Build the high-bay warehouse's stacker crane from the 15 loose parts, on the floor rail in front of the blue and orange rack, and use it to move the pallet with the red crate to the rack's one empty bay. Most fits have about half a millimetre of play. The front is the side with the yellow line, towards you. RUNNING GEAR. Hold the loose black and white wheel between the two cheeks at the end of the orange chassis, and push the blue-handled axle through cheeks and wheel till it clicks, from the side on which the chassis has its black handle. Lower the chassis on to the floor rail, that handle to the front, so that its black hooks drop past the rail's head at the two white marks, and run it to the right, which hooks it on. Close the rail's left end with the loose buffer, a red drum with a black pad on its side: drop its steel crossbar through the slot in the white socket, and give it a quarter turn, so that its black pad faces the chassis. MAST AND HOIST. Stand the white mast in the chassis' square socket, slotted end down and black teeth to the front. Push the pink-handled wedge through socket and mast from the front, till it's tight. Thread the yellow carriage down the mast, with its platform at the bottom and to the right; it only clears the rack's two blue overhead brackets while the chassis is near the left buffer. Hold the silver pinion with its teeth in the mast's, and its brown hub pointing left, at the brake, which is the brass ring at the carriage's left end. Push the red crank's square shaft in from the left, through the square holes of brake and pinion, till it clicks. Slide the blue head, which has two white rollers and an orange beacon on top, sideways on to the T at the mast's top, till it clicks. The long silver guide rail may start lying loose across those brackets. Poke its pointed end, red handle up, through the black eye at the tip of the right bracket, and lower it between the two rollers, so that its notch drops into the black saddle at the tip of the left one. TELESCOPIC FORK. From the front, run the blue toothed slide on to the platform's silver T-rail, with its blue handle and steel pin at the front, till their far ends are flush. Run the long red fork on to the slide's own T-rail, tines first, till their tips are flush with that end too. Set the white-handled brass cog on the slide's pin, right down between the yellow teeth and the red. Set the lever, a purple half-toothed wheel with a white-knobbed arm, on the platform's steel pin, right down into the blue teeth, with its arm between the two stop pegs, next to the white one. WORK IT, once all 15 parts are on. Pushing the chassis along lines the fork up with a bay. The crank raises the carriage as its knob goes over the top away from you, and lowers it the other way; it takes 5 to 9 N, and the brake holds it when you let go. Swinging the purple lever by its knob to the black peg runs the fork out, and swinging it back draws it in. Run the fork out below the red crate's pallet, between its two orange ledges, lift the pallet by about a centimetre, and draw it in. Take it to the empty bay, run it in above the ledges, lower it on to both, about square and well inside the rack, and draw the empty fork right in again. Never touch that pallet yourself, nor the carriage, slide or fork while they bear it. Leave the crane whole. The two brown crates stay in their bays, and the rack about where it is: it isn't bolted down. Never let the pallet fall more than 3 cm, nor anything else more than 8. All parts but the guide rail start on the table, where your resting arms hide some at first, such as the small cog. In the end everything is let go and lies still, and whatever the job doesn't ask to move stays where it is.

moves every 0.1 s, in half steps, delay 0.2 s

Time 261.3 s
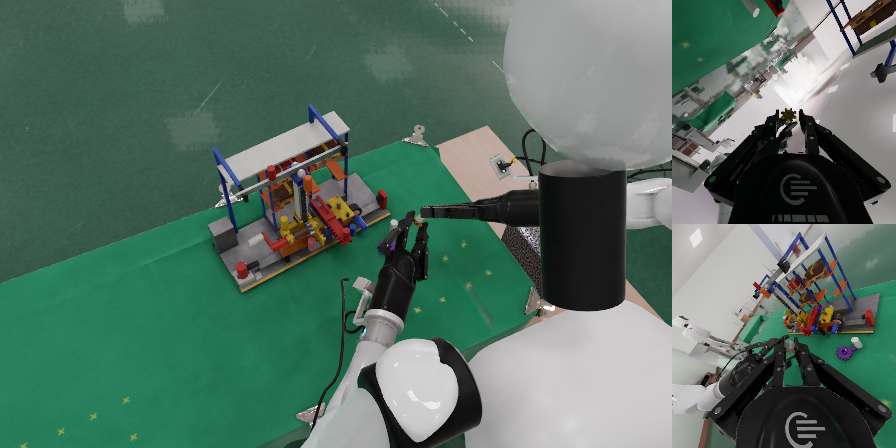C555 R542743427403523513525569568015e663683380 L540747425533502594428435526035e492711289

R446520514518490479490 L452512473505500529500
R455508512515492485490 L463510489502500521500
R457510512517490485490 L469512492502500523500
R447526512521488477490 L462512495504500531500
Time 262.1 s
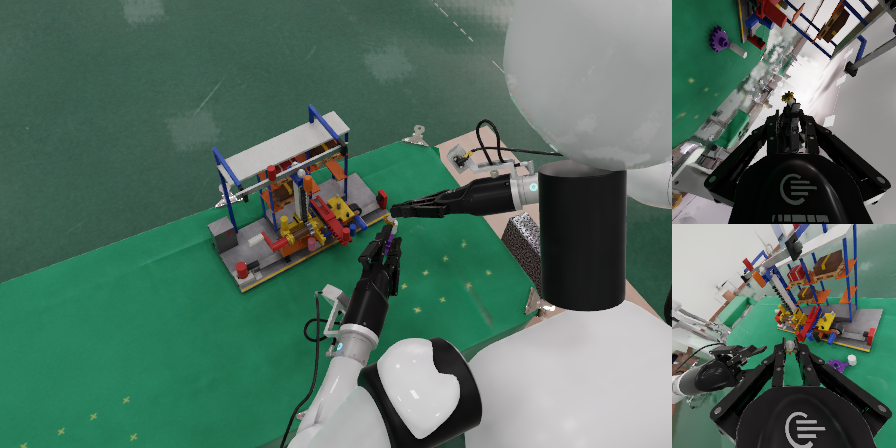C555 R527749431409539509530550581015e656679390 L527749418531507595449417522035e485707281

R453504514519488487490 L468512496502500523500
R449526513521486477490 L462514495504502531500
R453508512517488485490 L466514496502500523500
R448500515519486487490 L466510498502500523500
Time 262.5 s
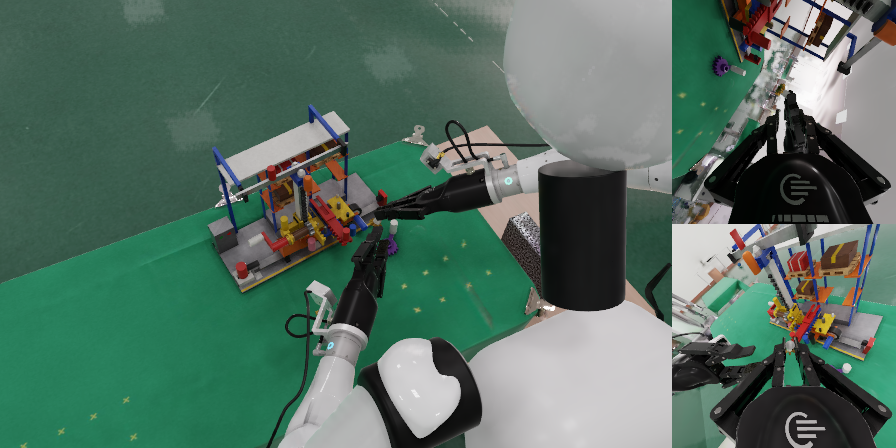C555 R518753433414550507530538588015e648674399 L520751418530510595466408520035e482705280

R446522516518486479490 L460512497502502531500
R453510510517488485490 L466512496500502522500
R449504513519486485490 L466512498501502525500
R446524514519484477490 L460512497504502533500e495496493
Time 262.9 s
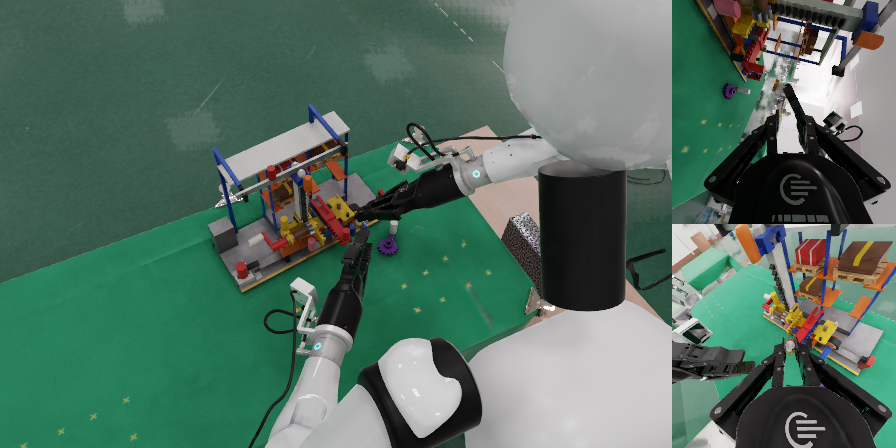C555 R508756435420559506525524594015e634666409 L513752418528514595483403519035e480703279

R451508509515486485490 L466510498502500523500
R449504513515484486490 L466514496502502523500
R448524515516482479490 L460516495502504531500
R454512508513486484490 L464510497502502523500
